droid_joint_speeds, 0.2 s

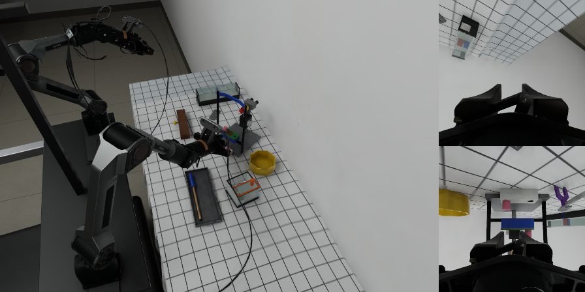R joints 38 116 -59 4 -31 -4, 427 25 89, 74 53 -41, -58 81 1, 24. L joints 21 48 -42 4 36 -16, 236 423 254, 66 40 -63, -56 82 -7, 27. Camera 199 -694 836, 20 67 -72, 96 -28 0

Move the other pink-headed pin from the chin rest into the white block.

[0.05, -0.05, -0.33, -0.31, 0.40, 0.19, 0.75, 0.00, 0.00, 0.00, 0.00, 0.00, 0.00, 0.72]
